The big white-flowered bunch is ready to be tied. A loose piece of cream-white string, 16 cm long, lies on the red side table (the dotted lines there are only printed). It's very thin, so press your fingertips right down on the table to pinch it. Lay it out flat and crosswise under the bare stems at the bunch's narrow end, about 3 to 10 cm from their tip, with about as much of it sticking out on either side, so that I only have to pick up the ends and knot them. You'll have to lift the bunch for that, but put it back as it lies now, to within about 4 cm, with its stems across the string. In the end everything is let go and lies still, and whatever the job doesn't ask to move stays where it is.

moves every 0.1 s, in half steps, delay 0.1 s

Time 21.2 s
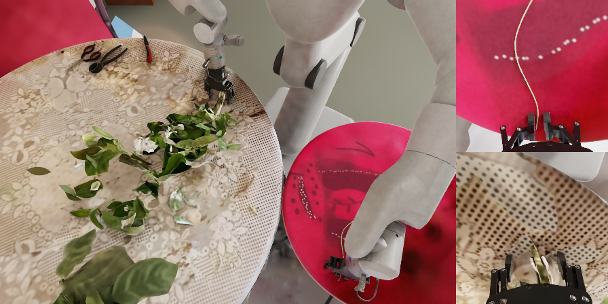C560 R480699413501600494589496454061e430597470 L552701277500600500592500460012e588602337

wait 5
L500504500
L500506500500500500495
L501510501500500500495
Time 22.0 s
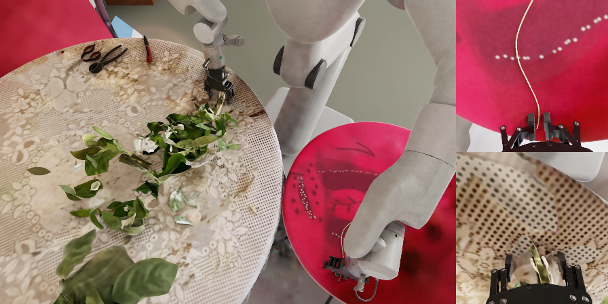C560 R480699413501600494589496454061e430597470 L551701277500600500592500460010e587602337

L503510500500500500491
L506508500500500500495
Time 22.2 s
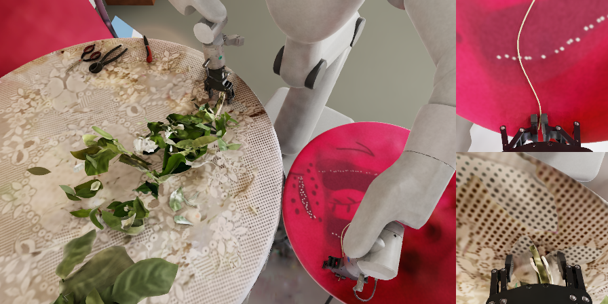C560 R480699413501600494589496454061e430597470 L551702277500600500592500460000e587602337

L501506501
L501506501
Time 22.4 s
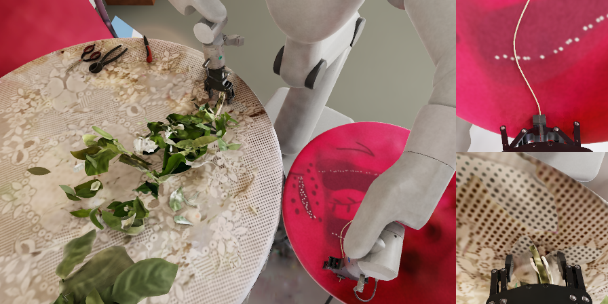C560 R480699413501600494589496454061e430597470 L551702277500600500592500460000e587602337

L503506500
L501506501
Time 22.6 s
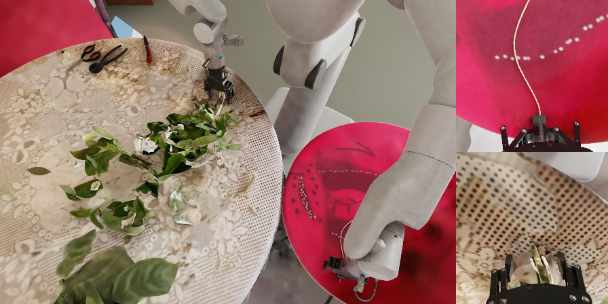C560 R480699413501600494589496454061e430597470 L551702277500600500592500460000e587602337

L503506503
L503506503
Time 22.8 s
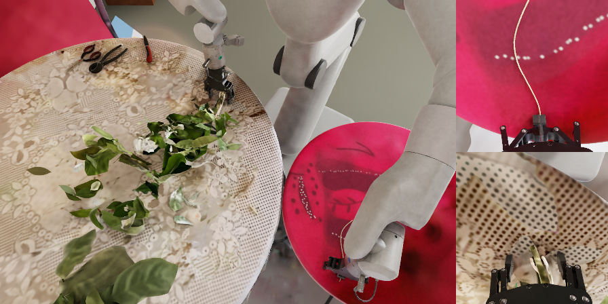C560 R480699413501600494589496454061e430597470 L551702277500600500592500460000e587602337

L500500500
hold
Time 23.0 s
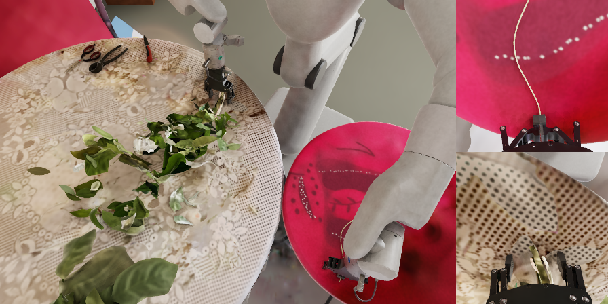C560 R480699413501600494589496454061e430597470 L551702277500600500592500460000e587602337

hold
hold
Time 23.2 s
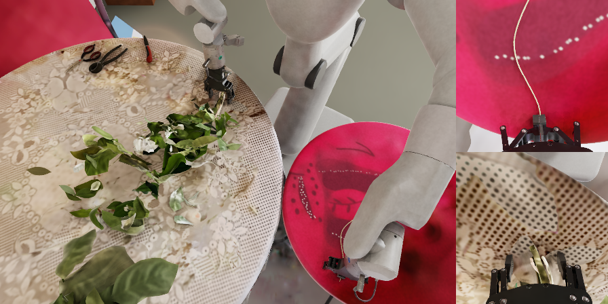C560 R480699413501600494589496454061e430597470 L551702277500600500592500460000e587602337

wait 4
R503500497500500500460 L500494500
R506500497500500500460 L500488500
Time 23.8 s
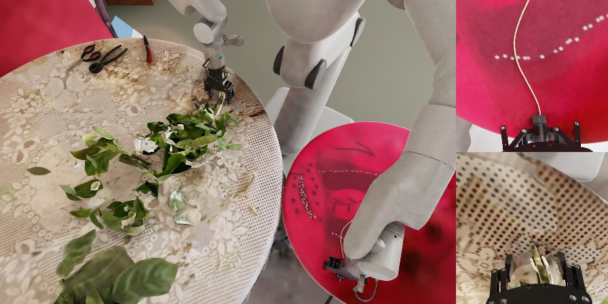C560 R480699413501600494589496454048e430597470 L551702277500600500592500460000e587602337

R506500497500498500460 L493484504499512501500
R504500499501498501467 L486484506499524501500
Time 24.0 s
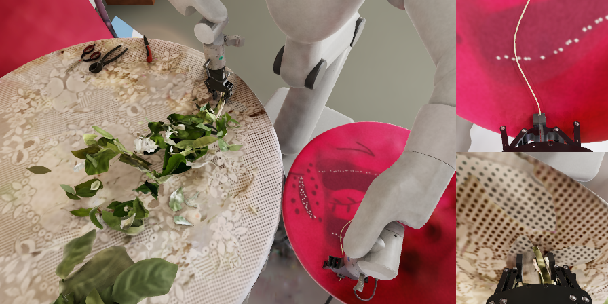C560 R480699412501600494589496454034e430597469 L551700278501600500590499457000e588601337

R503500500501498501467 L472488517500530503500
R503500500500498500467 L462490526499534504500
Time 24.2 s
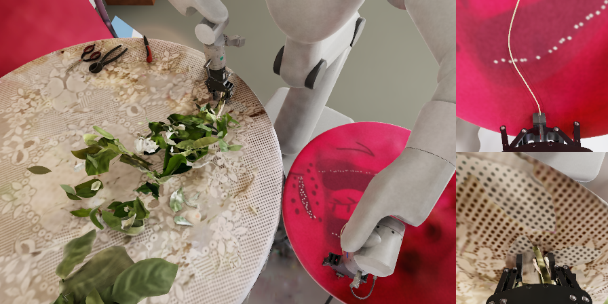C560 R481699412501600494589497454034e430597468 L549700280501600500585499447000e588600337

Re501488493 L457492531499534507500
Re501486493 L459492529499534507500
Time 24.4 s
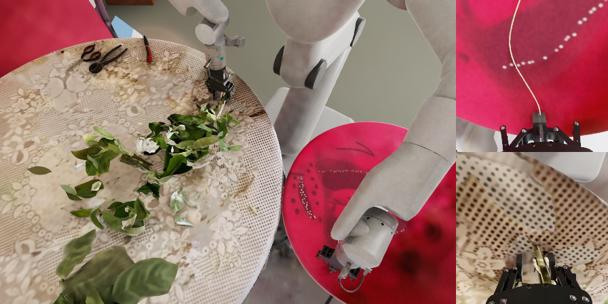C560 R481699412501600494589496455034e431596468 L545699283499600499577501436000e589598337

R500484500 L460492531499534507500
R500472500501500499490 L460492531499534504500
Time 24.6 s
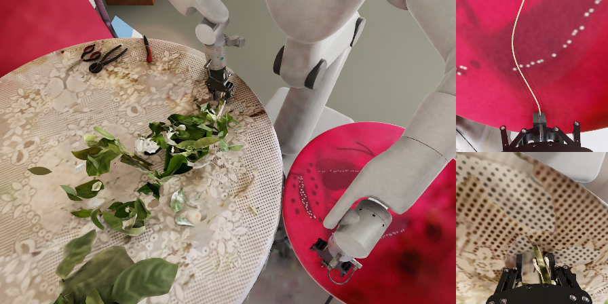C560 R481698413501600495589497455034e431595468 L541699286496600499568502427000e590597337

R496450499503500497490 L466494534499534504500
R490432496504500496490 L464494538497536506500
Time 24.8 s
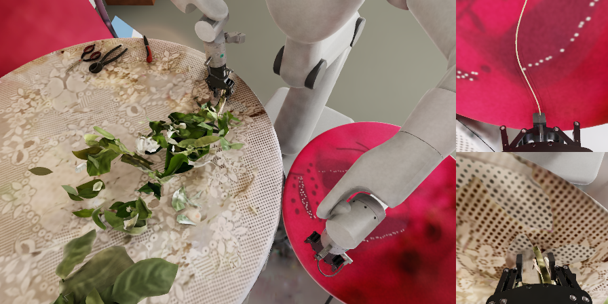C560 R481694413503600497589496455034e431593469 L537699290495600499558502419000e590595337

R489454491 L481494521499520504500
R482456493499498499490 L487494518500516503500
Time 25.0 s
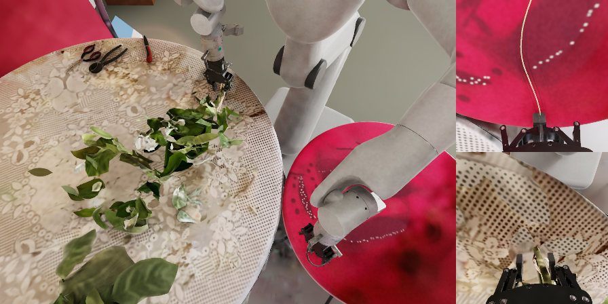C560 R481688413504600498589496456034e431591471 L535699293493600499551503414000e590594337

R477440503503496497490e505456528 L487496524499522501500
R475434497503498497490e508452528 L483494528500522503500
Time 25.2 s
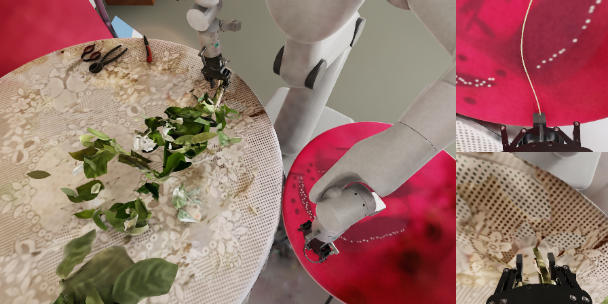C560 R479683414506600501590495458034e431587474 L534699296493600499543502410000e590593337

R465436498501498499490 L486494528499522504500
R460436502501496499490 L487494530499522504500
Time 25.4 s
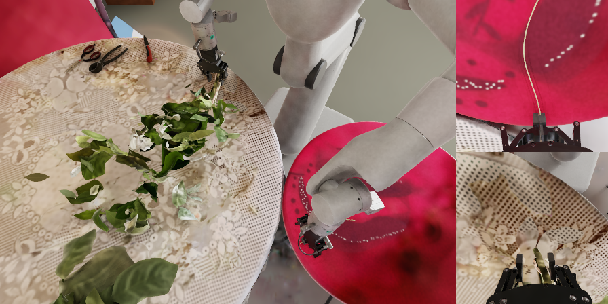C560 R477677415507600503591495459034e432584477 L532699298492600499536502407000e591592337

R459434501500496497490 L487494535500522503500
R473458495e513462519 L493494518499514501500e514504500
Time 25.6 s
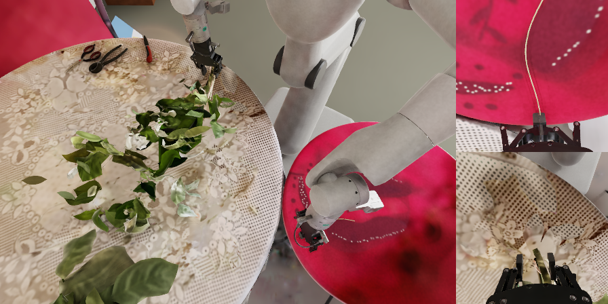C560 R473670416508600505592494462034e433581481 L531698302491600500528503404000e592591337

R469462497500498500490e514458514 L493496521499514501500e518506499
R455448505504492499490 L490498535501520504500
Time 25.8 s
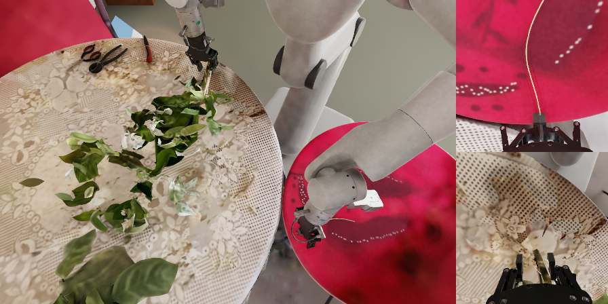C560 R471667416509599505593494463033e434578483 L531698304491600500524502403000e593591337

R452440502503492497490 L487496541501524504500
R450444504503494497490 L492494541499526504500
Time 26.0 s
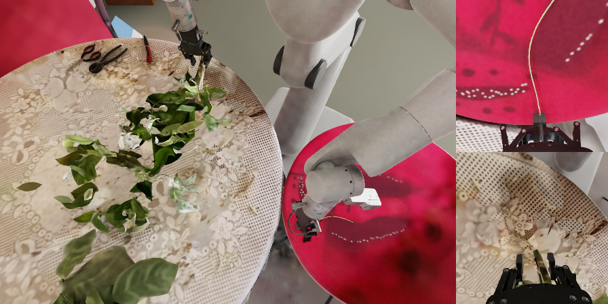C560 R466661417510599508594493467033e435576485 L529698308490599501515503401000e594591337

R448448504501494499490e518460516 L492494549499528504500
R459462501500496500490e518460510 L495496538499520501500
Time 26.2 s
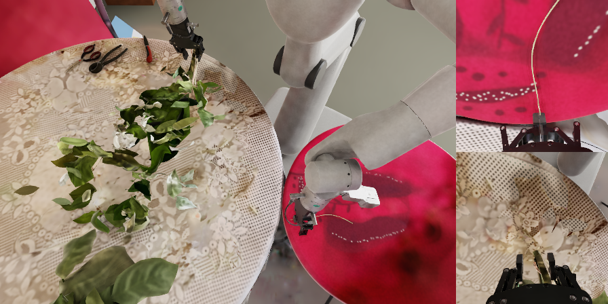C560 R461656418512599510595492470033e436573487 L529698313489599502504502400000e596589338

R467466498501496501490 L494494537497522503500e518506502
R475474500 L493494538499524504500e521508502
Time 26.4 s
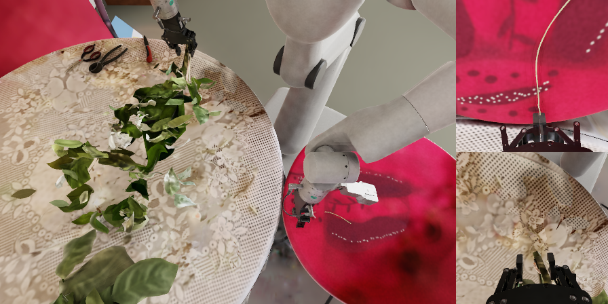C560 R458653418511599510596492472033e437570487 L528698316489599501496500400000e597589338

R477478500501498499490 L492498544501520504500
R486486500 L494498523500512503500
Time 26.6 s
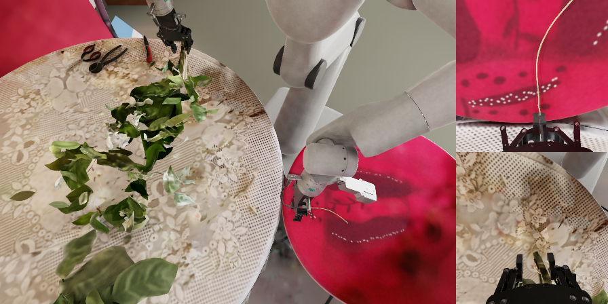C560 R456651419511599511596492474033e438569487 L528698321488599502489501401000e599590338

R494494500 L496496516499510501500
Re508482500 L497494517499510501500
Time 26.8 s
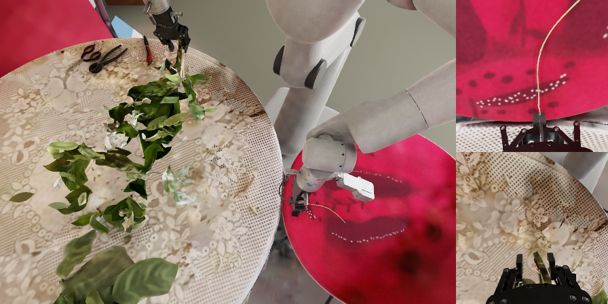C560 R455650418511599511596492474033e438569487 L528698323487599503485501401000e599590338

Re510482499 L497496520500510503500
Re510482499 L497496514499510501500e511510500
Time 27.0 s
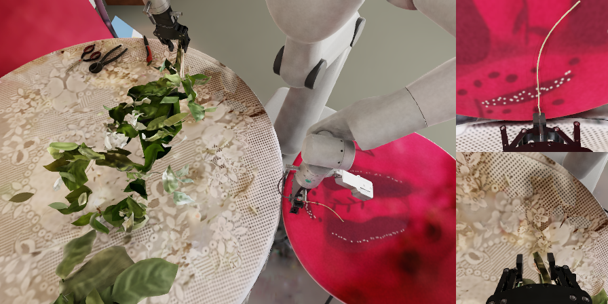C560 R455650419511599511596492474033e438568487 L527698325487599503482501402000e599590338

Re510482499 L497496511500508500500e508510500
Re509482497 L496498516501506501500
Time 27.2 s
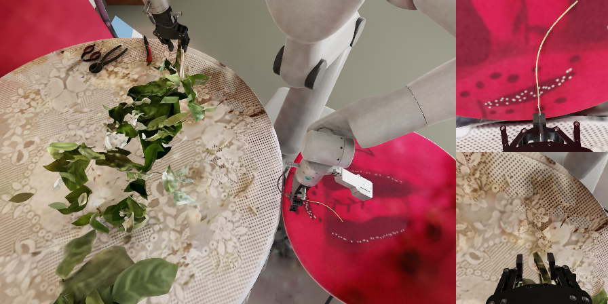C560 R455650419511599511596492474033e438568487 L527698326487599503479500402000e600590338

Re507484499 L496498513500508503500
Re507484499 L496496513500508503500
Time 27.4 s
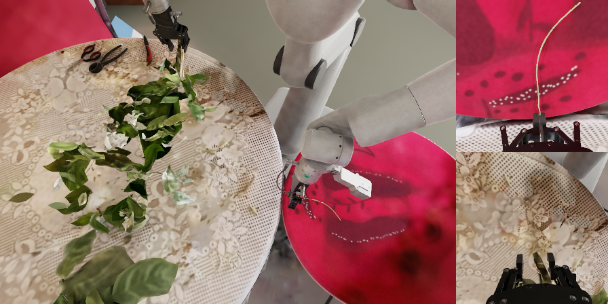C560 R455650419511599511596492474033e438568487 L527698328487599504476500403000e600590338

Re507484499 L500496506
Re507486499 L500496500
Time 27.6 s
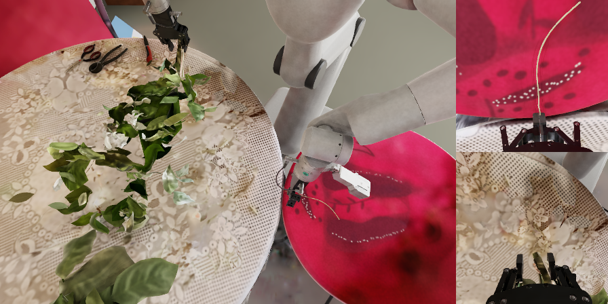C560 R455650419511599511596492473033e438568487 L527698329486599504474500403000e600590338

Re507486499 L499496499
Re507486499 L499496499
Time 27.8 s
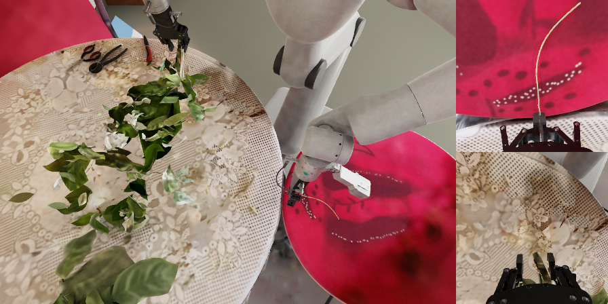C560 R455650419511599511596492473033e438568487 L527698329486599504474500403000e601590338

Re507486499 L499496499
Re507486499
Re507486499
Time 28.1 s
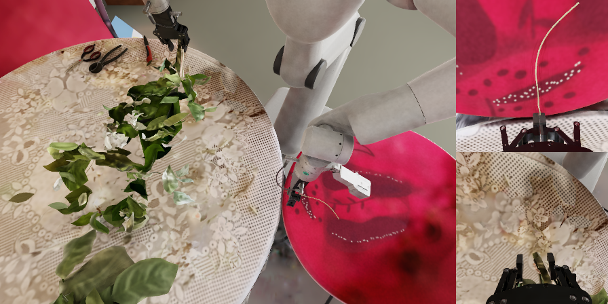C560 R455650419511599511596492473033e438568487 L527697329486599504474500403000e601590338

Re507486499
Re507486499
Re507486499
Re507486499
L493500530499502501500
L487500558496506501500
L485502573499508501500
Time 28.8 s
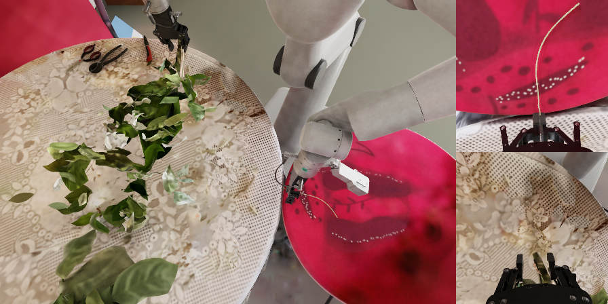C560 R455650419511599511596492473033e438568487 L525697334486599502473498404000e601591338

L485502573499508501500
L485502573497508503500
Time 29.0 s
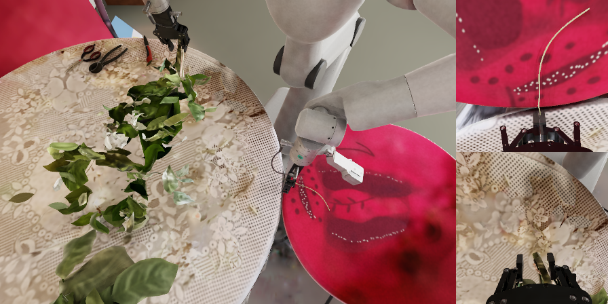C560 R455650419511599511596492473033e438568487 L524697341485599501470497405000e601592338

L485502576497508503500
L486502575499508501500
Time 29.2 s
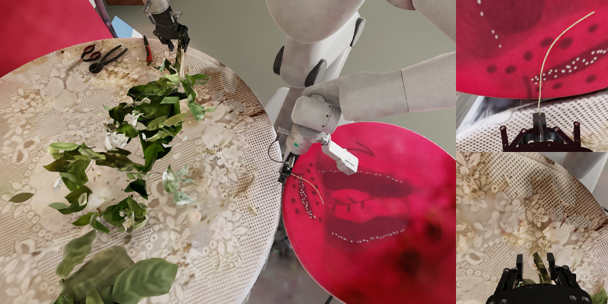C560 R455650419511599511596492473033e438568487 L522697348484599500468495405000e600594338

L485500576499508501500e469498497
L485500573499508501500e462494498
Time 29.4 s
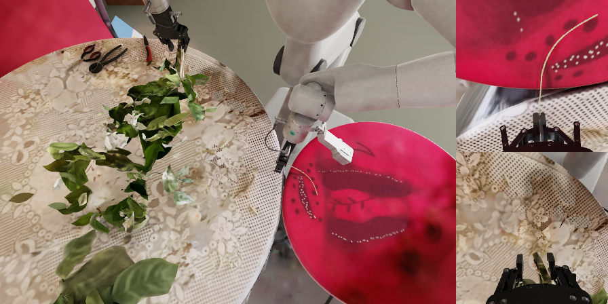C560 R455650419511599511596492473033e438568487 L521697356483599500466494406000e597594337

L487500569496510501500
L485502571497508503500
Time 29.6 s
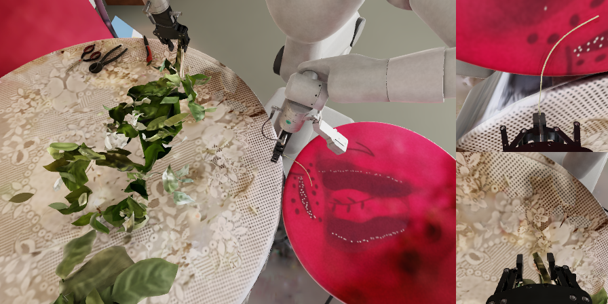C560 R455650419511599511596492473033e438568487 L519697362482598498464492407000e593595337

L485502576499508501500
L486502575499508501500e442494504
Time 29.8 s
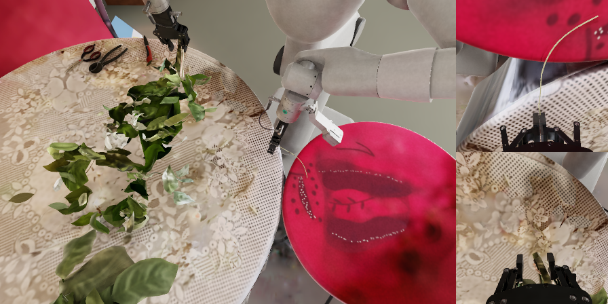C560 R455650419511599511596492473033e438568487 L517697370481598498462491408000e589596337

L485502576497510503500e433488506
L487500566494510503500
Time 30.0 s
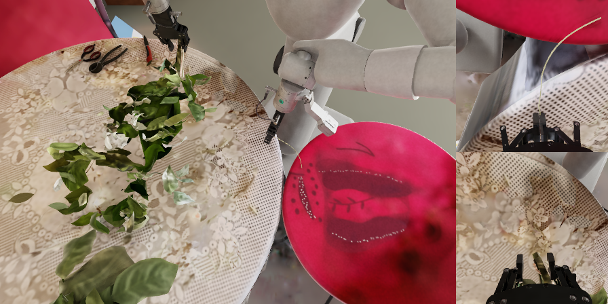C560 R455650419511599511596492473033e438568487 L516697377480598497459489409000e583596337

L477500568497508503500
L468500568499506504500
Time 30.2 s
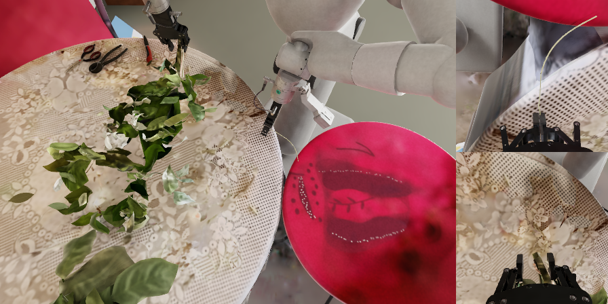C560 R455650419511599511596492473033e438568487 L514697384479598496457487410000e576596338

L465502565497504506500
L457502556497502508500e432512522
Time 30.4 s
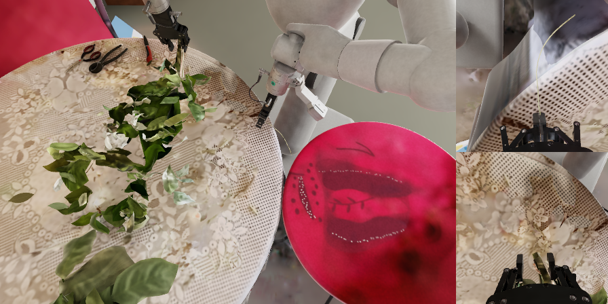C560 R455650419511599511596492473033e438568487 L510697390477597495457485411000e570598340

L446502550498502510500e435514525
L452502536499500507500
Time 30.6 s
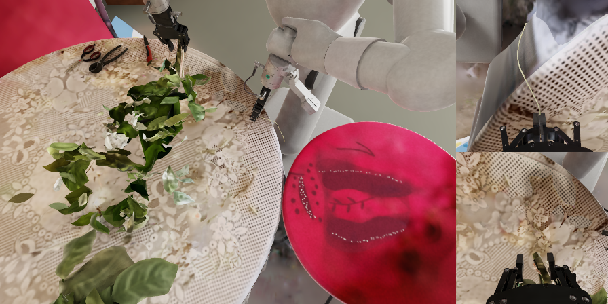C560 R455650419511599511596492473033e438568487 L504697395473596494457483411000e563599342

L449502531499498507500
L436500526497496511500
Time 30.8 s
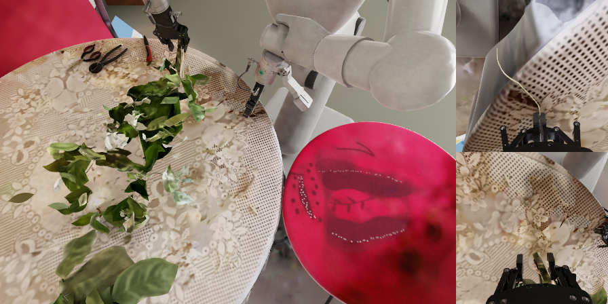C560 R455650419511599511596492473033e438568487 L499697398470595494458481411000e558600344

L445500523498496510500
L445502523498498510500
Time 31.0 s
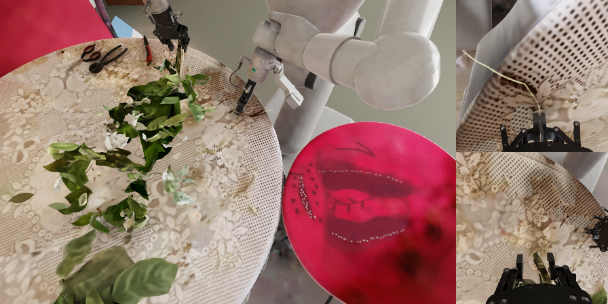C560 R455650419511599511596492473033e438568487 L493697400467594492460478411000e554602347

L435502525498496513500e470542521
L443502522498496510500e477546520
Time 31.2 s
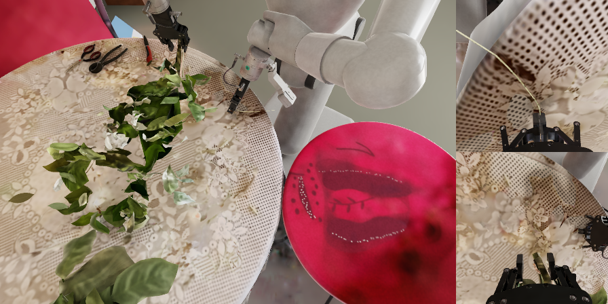C560 R455650419511599511596492473033e438568487 L486697402462592490463475411000e551605349

L446504525500496508500
L442502523498496510500
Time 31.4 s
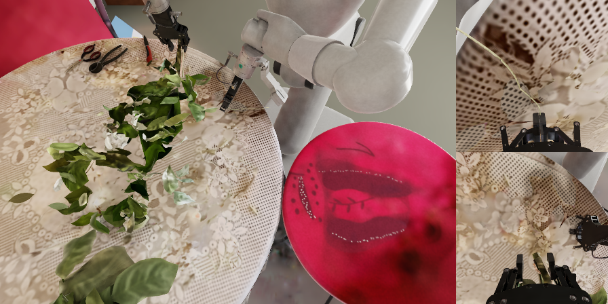C560 R455650419511599511596492473033e438568487 L481697404459591489465474410000e548609351

L446502522500498508500
L469502514e496538513
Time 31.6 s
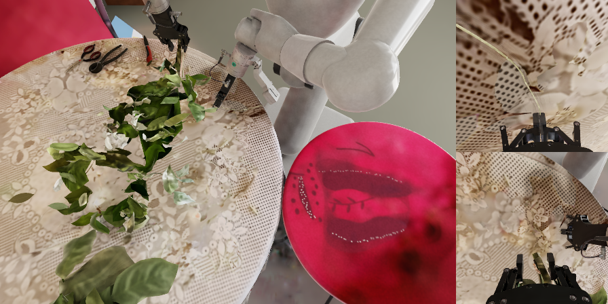C560 R455650419511599511596492473033e438568487 L475697406456589489466472410000e546611353

L476500512500498506500e500542511
L474504514501496504500
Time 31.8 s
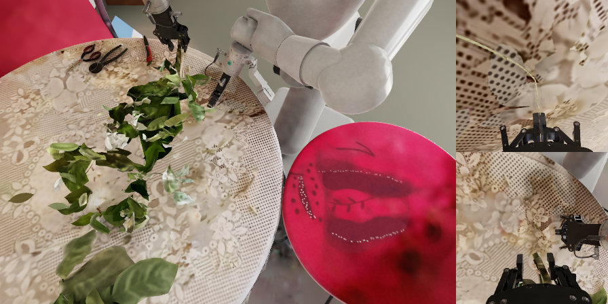C560 R455650419511599511596492473033e438568487 L472697406455588488467471410000e545614355

L474502514500498503500
L479500510500498503500
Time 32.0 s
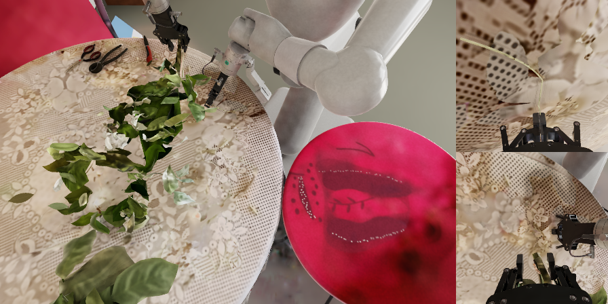C560 R455650419511599511596492473033e438568487 L470698408454588488468471410000e544616356

L482500507500498503500e501530510
L484500507500498503500e504536510
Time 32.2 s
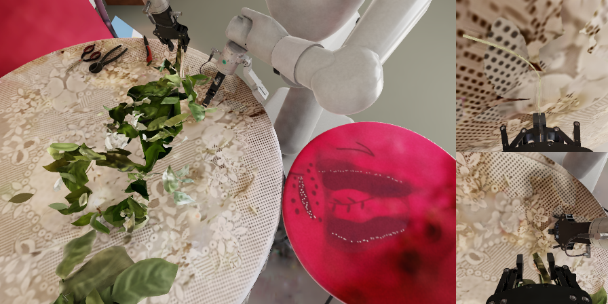C560 R455650419511599511596492473033e438568487 L467697408453587487469469410000e544618357

L489504511
L487502507500500503500
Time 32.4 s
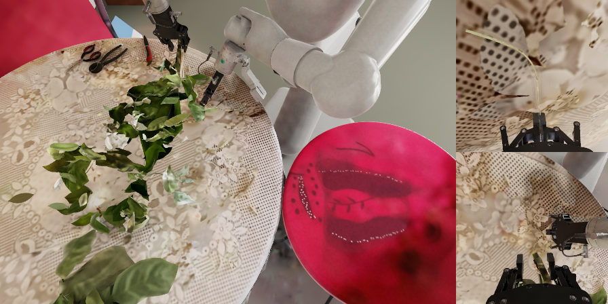C560 R455650419511599511596492473033e438568487 L466698409453587487470470409000e544620358

L486500506
L491502506
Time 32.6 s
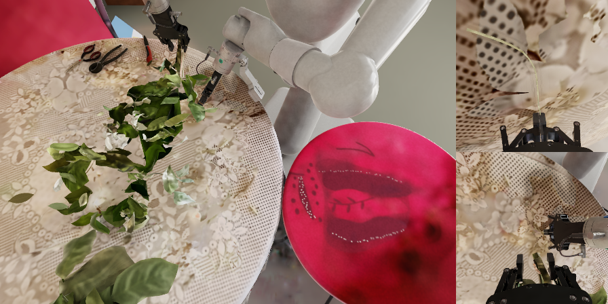C560 R455650419511599511596492473033e438568487 L465697409451586487470469410000e543620359

L496502504e503518506
L499502504e506518503
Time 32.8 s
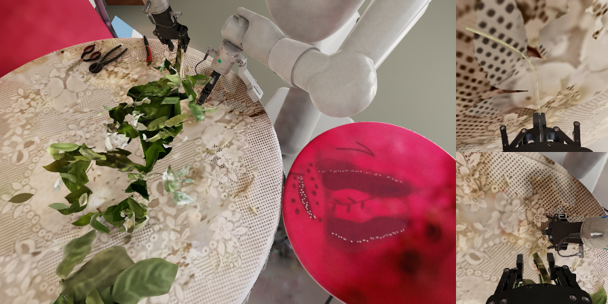C560 R455650419511599511596492473033e438568487 L464697409451586487470469410000e543621359

hold
hold
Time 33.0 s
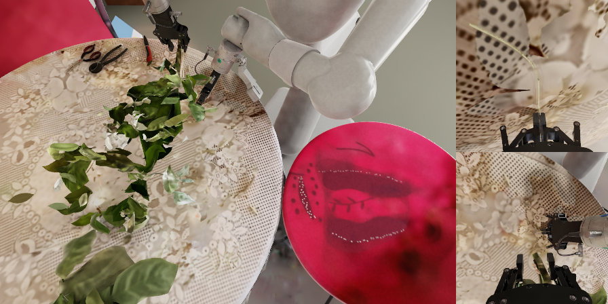C560 R455650419511599511596492473033e438568487 L464698410451586487470469410000e543623359

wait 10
L504500507499512501500
L507500513497524503500
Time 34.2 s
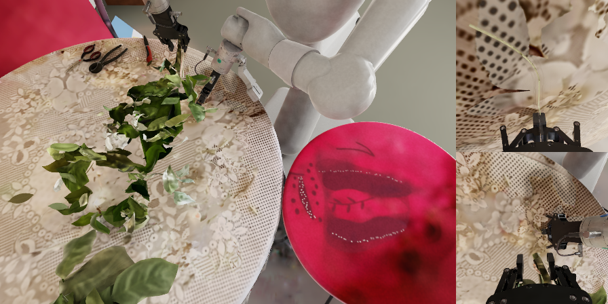C560 R455650419511599511596492473032e438568487 L464697411450586489467469411000e544622359

L510500510496526501500
L510500507496524501500
